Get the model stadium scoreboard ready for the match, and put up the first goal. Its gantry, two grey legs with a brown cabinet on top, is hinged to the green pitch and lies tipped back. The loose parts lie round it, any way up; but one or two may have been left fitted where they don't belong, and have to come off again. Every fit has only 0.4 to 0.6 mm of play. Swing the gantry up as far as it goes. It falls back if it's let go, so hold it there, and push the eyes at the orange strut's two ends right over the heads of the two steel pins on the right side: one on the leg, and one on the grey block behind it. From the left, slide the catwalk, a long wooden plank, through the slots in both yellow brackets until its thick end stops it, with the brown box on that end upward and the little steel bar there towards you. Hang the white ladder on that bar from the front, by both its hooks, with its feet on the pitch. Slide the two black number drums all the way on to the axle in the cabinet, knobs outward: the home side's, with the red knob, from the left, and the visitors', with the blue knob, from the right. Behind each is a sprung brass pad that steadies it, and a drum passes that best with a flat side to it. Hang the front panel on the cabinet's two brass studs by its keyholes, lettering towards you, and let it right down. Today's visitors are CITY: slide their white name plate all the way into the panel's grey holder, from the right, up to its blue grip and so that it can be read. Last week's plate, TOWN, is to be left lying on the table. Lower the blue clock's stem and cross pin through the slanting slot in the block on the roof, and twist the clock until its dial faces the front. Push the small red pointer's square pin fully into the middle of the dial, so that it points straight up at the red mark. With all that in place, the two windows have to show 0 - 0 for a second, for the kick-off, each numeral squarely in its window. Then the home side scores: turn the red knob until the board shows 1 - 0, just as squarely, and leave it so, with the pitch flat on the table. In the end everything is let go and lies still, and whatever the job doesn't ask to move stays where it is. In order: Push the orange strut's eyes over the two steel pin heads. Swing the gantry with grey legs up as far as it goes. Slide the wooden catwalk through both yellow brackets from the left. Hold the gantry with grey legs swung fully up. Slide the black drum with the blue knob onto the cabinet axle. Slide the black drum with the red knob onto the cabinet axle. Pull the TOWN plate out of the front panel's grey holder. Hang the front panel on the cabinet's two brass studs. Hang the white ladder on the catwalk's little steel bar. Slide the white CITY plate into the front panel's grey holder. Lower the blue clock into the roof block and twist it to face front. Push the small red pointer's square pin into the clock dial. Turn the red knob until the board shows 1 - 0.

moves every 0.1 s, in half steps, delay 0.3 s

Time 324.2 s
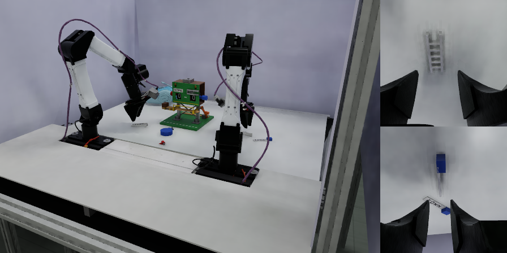C521 R564615561500600499563501578030 L445617590537593495486500401058

R502520506 L508528501
R502516504 L506524500
R500512502 L504520498
R500508500 L500516496
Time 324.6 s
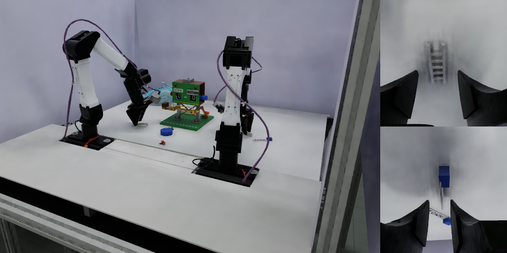C521 R563621561500600497563502578030 L446623590537593494485500401058

L498514496
L496512494
L496512494
L494512494
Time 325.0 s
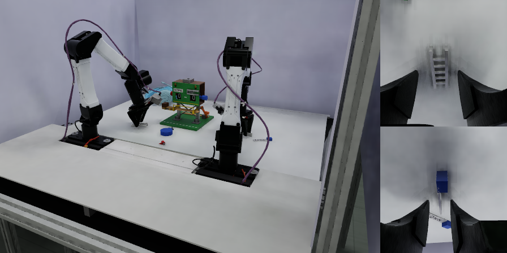C521 R564623562500600499563501578030 L447624591538592495486501401058

L494510494
L496506498
L498504500
L498504500
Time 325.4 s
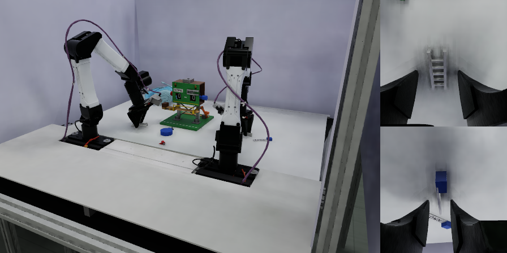C521 R564623562500600499563501578030 L447625590538592495486501401058

L496504500
L496504500
L496504500
L498504500
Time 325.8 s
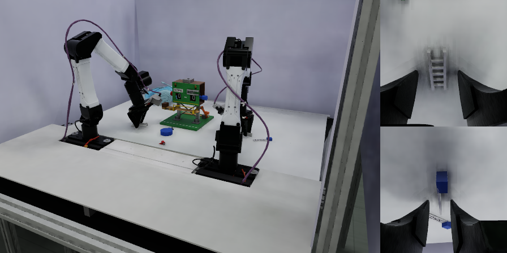C521 R564623561500600499563501578030 L447625590538592495487501401058

L498504500
L496504500
L496504500
L496504500502500500460
L498504500502500500460
L496504500502500500461
L496504502502500502486
L496504502502500502487
L496504502502502502487
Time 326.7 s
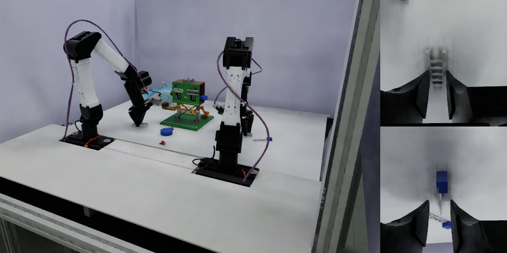C521 R564623561500600499563501577030 L447625590539592496487501401023

R504500504502502498470 L492488505504494504490
R507498509504504496470 L487470511505488508490
R518486524515508487480 L496448522525466514490
R529474536526510480500 L508426531545448518490
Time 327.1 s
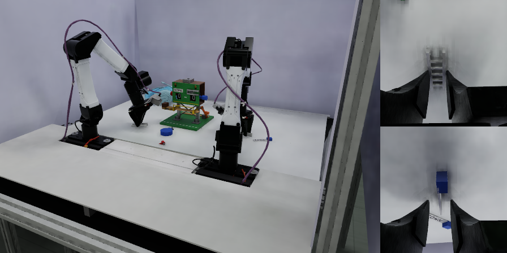C521 R564623561500600499563501577025 L447625590539592496487501401023

R537466541538514471500 L535404537568428503490
R545458544549518462500 L550390546581414488490
R547452540553520458499 L559394545581412466490
R549444544558522454499 L563400541576414450490
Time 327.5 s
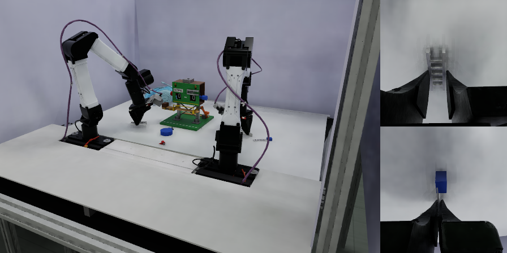C521 R565623562504600502565496576002 L447622590531595510497511401023

R547442546560522455499 L564410533569420435490
R545444546560522455499 L560420527562424427490
R541448541558522454499 L555428520555430418490
R537448541558522454499 L555428518549434410490
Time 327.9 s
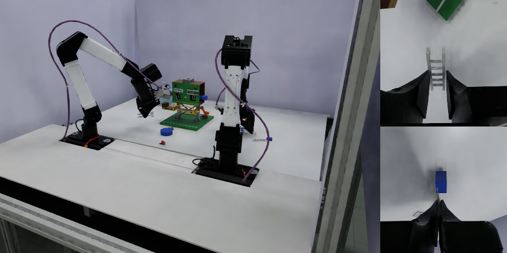C521 R569622563521596517568473568002 L457612591530581550527543414023

R531452537553520458499 L555432516544438401490
R525456534551520460499 L553434514538440395490
R518466529543516467499 L549446512532444396490
R510476521536512473499 L543454509526450398490
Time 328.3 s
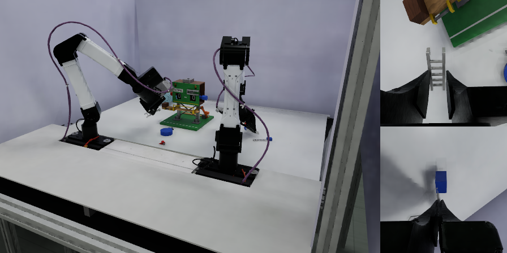C521 R571622563540586531565449556002 L465607590535556575560548436023

R508480523530508480499 L532472507521458415490
R510486521523506486499 L522486504518466431490
R510490521519506491499 L514492503514474453490
R511498517513504493499 L508498505511482469490
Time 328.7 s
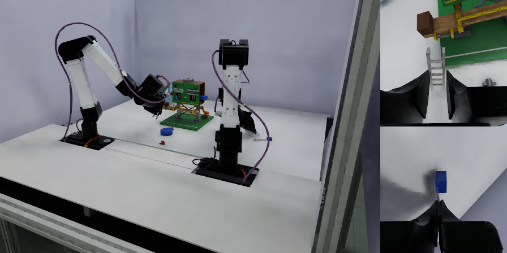C521 R572624563552576538560435548002 L471606590536531588586527456023

R509498513510504495499 L512482505506488472490
R507492513510504495499 L518470505504494474490
R505492510508504497513 L521470514504494478490
R505492510508502497512 L518478524505494484490
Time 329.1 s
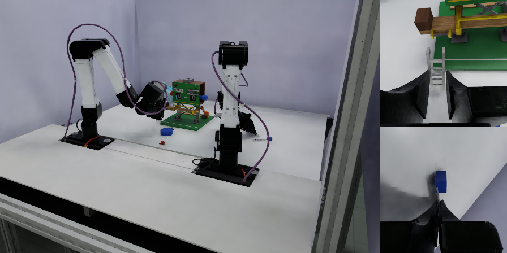C521 R572625563555573540558432544001 L472609589533520592592514464023

R498482504508502497510 L514492531505492492490
R488480497 L511500537504494498490
R481474492504500502500 L507502539502494500490
R477466488502502504500 L507504537502494502490
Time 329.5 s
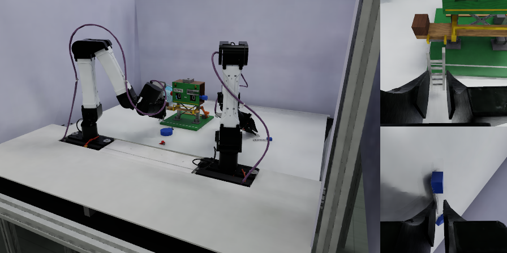C521 R573624564557571541557430542011 L474608590534517593593506465023

R482462497495502516532 L508498525
R487460507488504525532 L509494517
R488460527477502540523 L511488511
R485466535464502555500 L511484511
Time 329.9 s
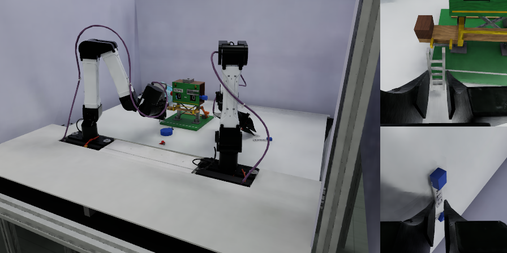C521 R570624562556572540558431544016 L474610594530517594595507468023

R484476531453500564500 L509486511
R478488518444498572500 L509486511
R470496500442496572500 L509486509
R465492491442496572500 L509488507
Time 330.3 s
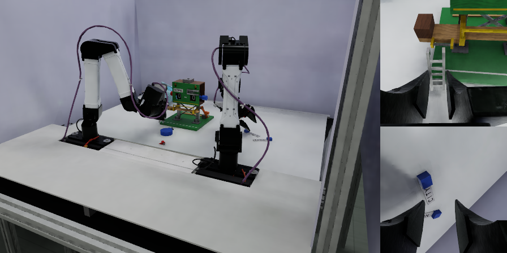C521 R569616569544583534568445548044 L474611594530517594594508468023

R465490483453496558500 L512488503
R466486479462494547500 L508492501
R472486470473494532500 L504496500
R478482474482494523500
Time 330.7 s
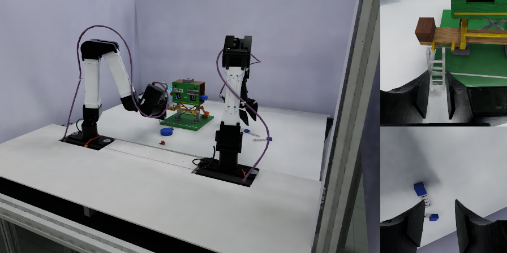C521 R569615576517598513580479555044 L474610596529516594595508469023

R487482483491494513500
R495482492497496510500
R500484500499496508500
R502484502502496506500
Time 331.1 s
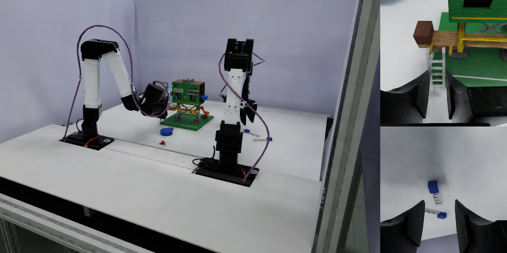C521 R566615574503600500582498557044 L475609596530516594595508469023

R502486504502496504500
R500492502
R498496500
hold
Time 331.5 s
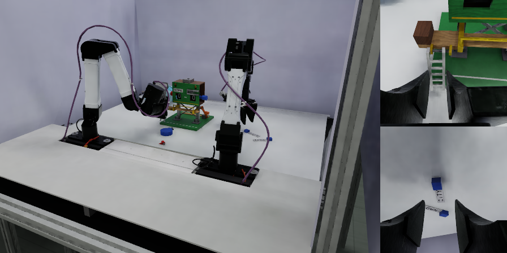C521 R566613573500600499582500558044 L475609596530516594595508469023

hold
hold
L504498502500500496490
L507496507
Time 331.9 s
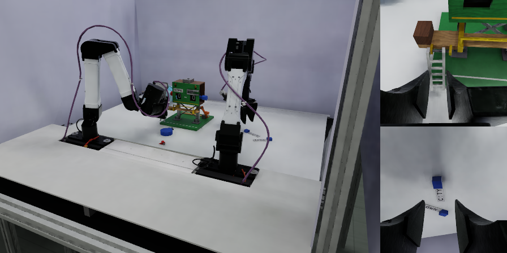C521 R566613573499600498581502559044 L475609596530516594595508469023

L509496509500500494490
L509500511
L509502511
L509504511
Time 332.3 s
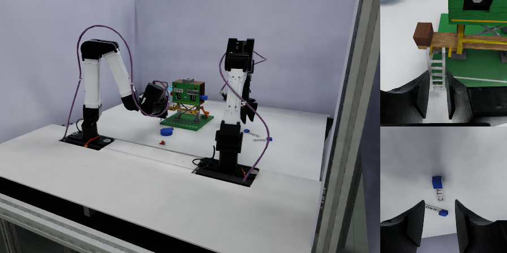C521 R566613573499600498581502559044 L475609596530515594595506469023

L509502509
L509504507
L507504507
L506506506
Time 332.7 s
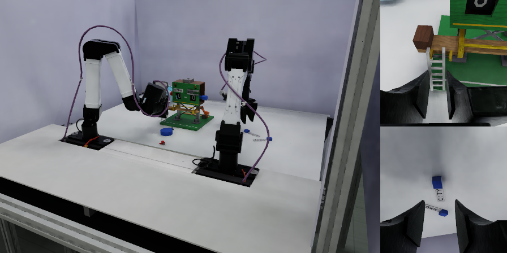C521 R566613573499600498581502559044 L476609598529515594595505470023

L504504504
L504502502
L502502500502500502490
hold
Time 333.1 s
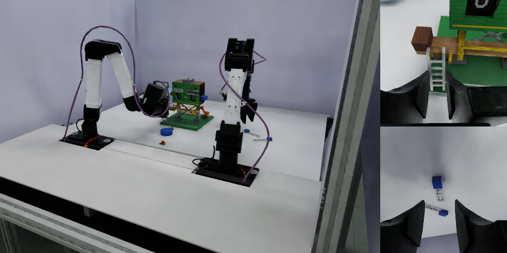C521 R566613573499600498581502559044 L476610599530515594595504469023

L504504498
L506502494
L509502493
L513500491
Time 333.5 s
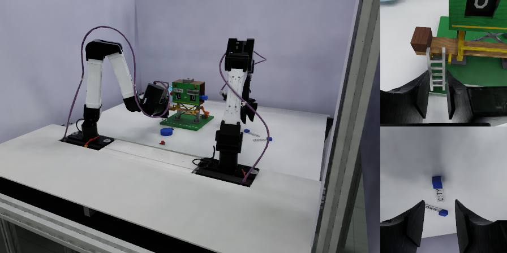C521 R566613573499600498581502559044 L477610599530515594595504469023

L511500493
L508502495
L506502494
L506502494
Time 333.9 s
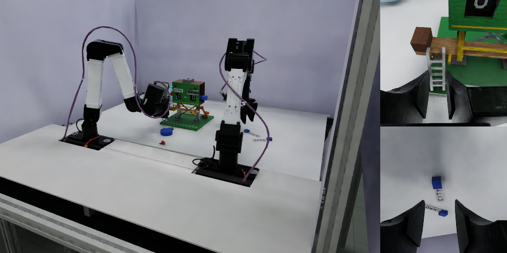C521 R566613573499600499581501559044 L477610599529514595595505470023

L506502494
L506502494
L504504496
L502504496
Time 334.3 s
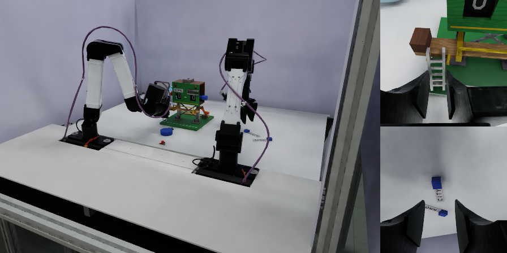C521 R566613574499600499581501559044 L477609599528514595595505471023

L502504496
L502504496
L502504498
L502504498
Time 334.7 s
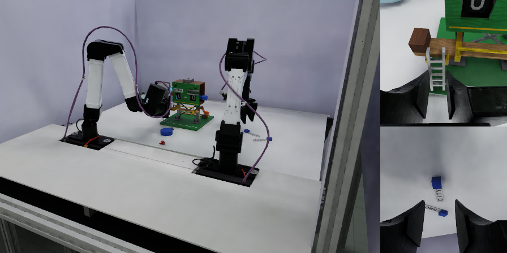C521 R566613574499600499581501559044 L478609599528514595596506471023

hold
L502502498500504498490
L506500498
L506502498500506498490
L506502500498508498490
L506502500498510498490
L506502500498510498490
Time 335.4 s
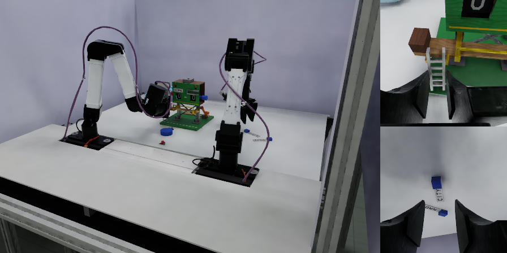C521 R566613573499600499581501559044 L478609599528514595596505471023

L506502500498512496490
L506502498498514496490
L506502498498516496490
L506502498498516498490
